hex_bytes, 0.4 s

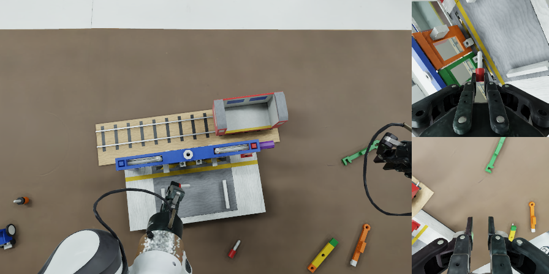R 396 613 40, -3 100 0, 77 2 -63, 20. L -73 720 -20, 4 79 62, -41 57 -71, 16. Camera 873, 1 99 15, 100 -1 0

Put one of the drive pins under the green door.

7FE7FF7F57EB7FD807C64800800800800800800FFF
